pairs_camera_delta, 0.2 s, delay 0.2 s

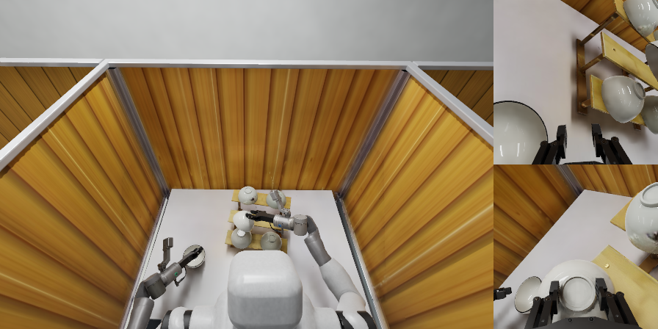R 19 244 1105, -84 -8 54, 55 -13 83, 41. L -234 413 1078, 48 -24 85, 74 -41 -53, 29. Camera 1219, 0 -69 -72

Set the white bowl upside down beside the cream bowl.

R: position x=-23 y=-8 z=+39 rotation rx=+12.4 ry=+14.4 rz=-23.1 grip=-41 | L: position x=-91 y=+39 z=+27 rotation rx=-4.2 ry=-18.2 rz=+19.4 grip=+1
